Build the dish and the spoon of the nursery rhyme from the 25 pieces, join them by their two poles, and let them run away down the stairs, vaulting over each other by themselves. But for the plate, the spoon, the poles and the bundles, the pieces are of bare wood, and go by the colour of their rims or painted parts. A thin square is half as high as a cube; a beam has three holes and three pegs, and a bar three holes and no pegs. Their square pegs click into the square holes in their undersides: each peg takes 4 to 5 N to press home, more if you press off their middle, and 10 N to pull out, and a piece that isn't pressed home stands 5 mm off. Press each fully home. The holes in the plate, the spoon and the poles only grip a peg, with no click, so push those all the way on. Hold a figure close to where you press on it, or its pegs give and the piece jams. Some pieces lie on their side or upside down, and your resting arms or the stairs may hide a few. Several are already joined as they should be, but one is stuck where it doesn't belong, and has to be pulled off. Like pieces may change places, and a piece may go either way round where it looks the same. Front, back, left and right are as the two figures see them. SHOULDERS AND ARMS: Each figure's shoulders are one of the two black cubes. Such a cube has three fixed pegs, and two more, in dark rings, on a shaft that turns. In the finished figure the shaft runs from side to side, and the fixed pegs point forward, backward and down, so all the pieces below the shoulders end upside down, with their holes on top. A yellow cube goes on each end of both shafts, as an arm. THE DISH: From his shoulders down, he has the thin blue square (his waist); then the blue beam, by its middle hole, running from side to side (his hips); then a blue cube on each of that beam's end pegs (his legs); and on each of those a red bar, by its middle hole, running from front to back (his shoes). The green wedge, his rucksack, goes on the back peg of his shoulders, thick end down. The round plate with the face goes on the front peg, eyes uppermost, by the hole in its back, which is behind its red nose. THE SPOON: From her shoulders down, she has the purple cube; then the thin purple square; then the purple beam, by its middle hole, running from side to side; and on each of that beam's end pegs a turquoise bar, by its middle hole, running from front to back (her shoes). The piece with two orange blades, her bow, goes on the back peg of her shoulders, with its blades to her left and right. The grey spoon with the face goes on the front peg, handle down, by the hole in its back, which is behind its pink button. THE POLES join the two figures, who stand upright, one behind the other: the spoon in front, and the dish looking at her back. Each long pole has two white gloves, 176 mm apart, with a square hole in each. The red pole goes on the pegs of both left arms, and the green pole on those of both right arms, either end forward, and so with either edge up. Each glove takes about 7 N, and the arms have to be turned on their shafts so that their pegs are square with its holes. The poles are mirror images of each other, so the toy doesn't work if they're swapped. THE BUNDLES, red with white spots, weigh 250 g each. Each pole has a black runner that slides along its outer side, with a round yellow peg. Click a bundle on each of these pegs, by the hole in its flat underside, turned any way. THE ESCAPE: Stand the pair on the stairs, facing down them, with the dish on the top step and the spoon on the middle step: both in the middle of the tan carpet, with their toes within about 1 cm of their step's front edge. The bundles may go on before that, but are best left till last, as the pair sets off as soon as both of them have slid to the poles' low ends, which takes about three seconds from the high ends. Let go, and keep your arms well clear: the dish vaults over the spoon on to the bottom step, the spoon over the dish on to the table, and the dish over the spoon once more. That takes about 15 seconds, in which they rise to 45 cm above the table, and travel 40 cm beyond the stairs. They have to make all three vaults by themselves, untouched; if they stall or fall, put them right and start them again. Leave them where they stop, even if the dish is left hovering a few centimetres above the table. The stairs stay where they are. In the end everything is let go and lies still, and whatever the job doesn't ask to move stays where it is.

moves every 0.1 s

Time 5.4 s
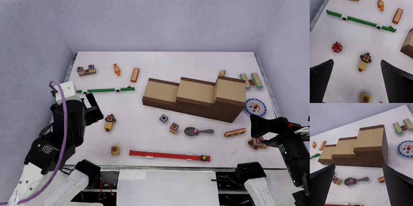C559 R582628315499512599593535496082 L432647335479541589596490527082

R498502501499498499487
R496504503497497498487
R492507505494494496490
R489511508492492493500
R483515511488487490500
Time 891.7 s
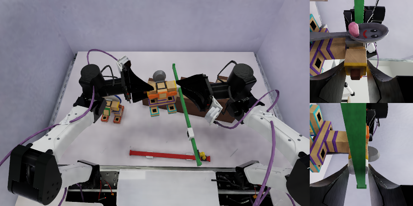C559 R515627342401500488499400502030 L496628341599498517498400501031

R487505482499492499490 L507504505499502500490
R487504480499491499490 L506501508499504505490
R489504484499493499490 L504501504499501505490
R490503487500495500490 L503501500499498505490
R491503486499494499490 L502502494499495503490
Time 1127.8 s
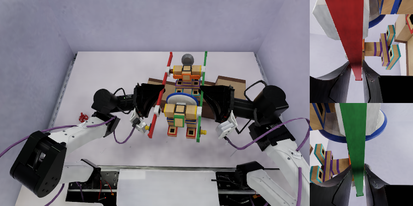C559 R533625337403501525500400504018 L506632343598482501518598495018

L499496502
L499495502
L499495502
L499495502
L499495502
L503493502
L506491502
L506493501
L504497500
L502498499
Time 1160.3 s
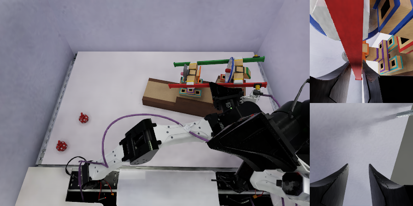C559 R524576274417488445525404483033 L553643358498504600531595497018

L502499501
L503502501
L503502501
L503502501
L503502501
L503502501
L503502501
L503502501
L503502501
L503502501
L503503501
L503504501499502502490
L504506501499502503490
L505508501499503503490
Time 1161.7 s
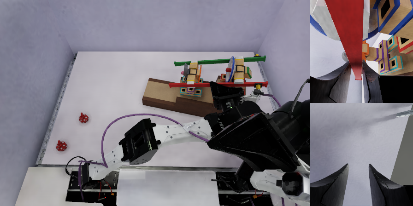C559 R524576274417488445525404483033 L554643358499504600531595497018

L505509501499502504490
L504510501499502504490
L503510501499501503490
L503510501499501503490
L502510501499501503490
L502510501499500503490
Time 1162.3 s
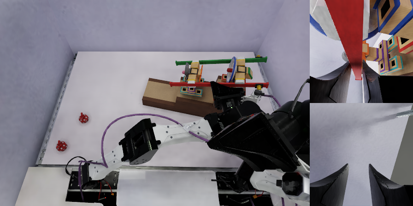C559 R524576274417488445525404483033 L554643358501504600530595496018

L502510500499500503490
L502510500499500503490
L502510501499500503490
L502510501499500503490
L502510501
L502510501
L502510501499500503490
L502509501
L502509501
L502508501
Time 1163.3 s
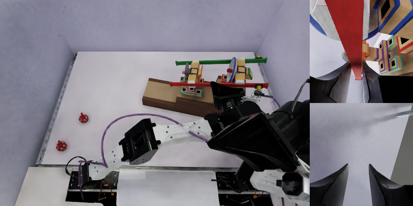C559 R524576274417488445525404483033 L554643358502504600529596495018

L502508501
L502508501
L502508501
L502508501
L502508501
L502508500
L502508500
L502507501
L502508501
L502507501
L502510501
L501513501
L501516501
L501519501
L501520501
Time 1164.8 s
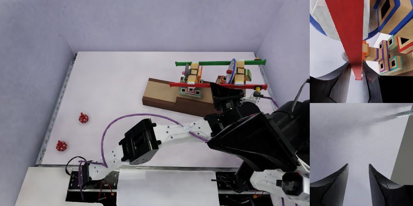C559 R524576274417488445525404483033 L554645358502505600527596495018

L501519501
L501518501
L501517501500499498490
L501516501
L501516501
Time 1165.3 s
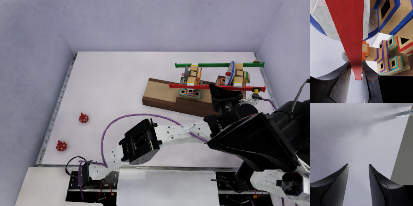C559 R524576274417488445525404483033 L554648358502505600526596495018

L501518501
L501520501
L501519501
L501518501
L501517501
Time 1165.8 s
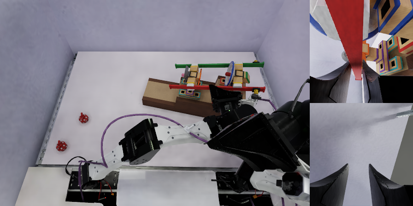C559 R524576274417488445525404483033 L554648358502505600528596495018

L501517501
L501516501
L501516501
L501516501
L501515501
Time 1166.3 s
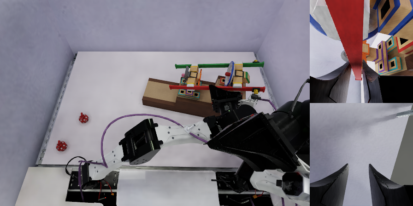C559 R524576274417488445525404483033 L554649358502504600529596495018

L501515501
L501514501
L501514501
L501514501
L501514501
L501514501
L501513501
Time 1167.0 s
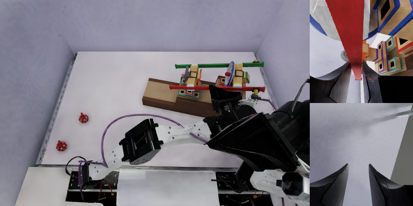C559 R524576274417488445525404483033 L554649358502504600529595496018

L501513501
L501513501
L501513501
L501513501
L501515501499499503540
L501518501498500504540
L501520501498500506540
L500514500498500508526
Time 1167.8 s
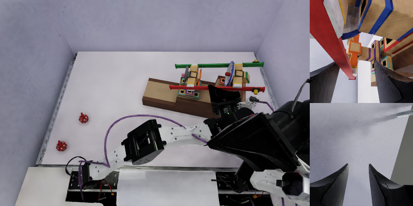C559 R524576274417488445525404483033 L555654359501505600530595495062

L499506500498501508521
L499508500498501508514
L498504500498501508500
L498504500498501508500
L499503497498501508500
L499503493498501508500
L499502486498501508500
